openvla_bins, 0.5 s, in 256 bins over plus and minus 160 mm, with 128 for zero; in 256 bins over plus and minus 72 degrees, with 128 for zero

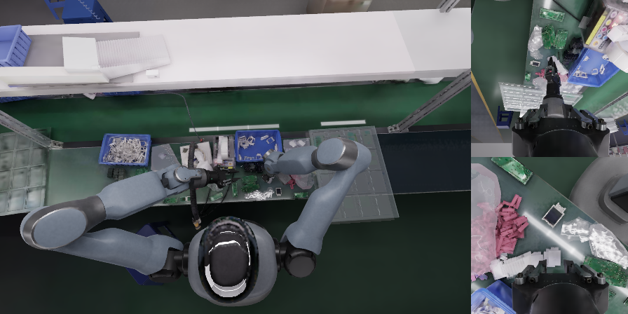R 175 117 1290, 0 31 95, -76 61 -20, 30. L 12 78 1015, 74 0 67, -27 -91 30, 27. Camera 1287, 0 -31 -95

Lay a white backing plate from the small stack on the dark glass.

128 128 129 128 128 128 75 128 128 128 128 128 128 66
